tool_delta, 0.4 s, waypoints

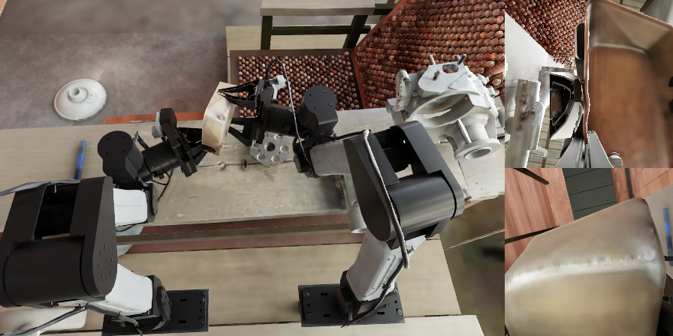R -47 529 368, -98 -6 19, -10 97 -20, 76. L -67 557 326, 87 1 50, -10 -98 19, 4. Camera 715, 1 91 41, 100 -2 0

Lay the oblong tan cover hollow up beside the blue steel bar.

R500499500501501499521 L500500500499499500496
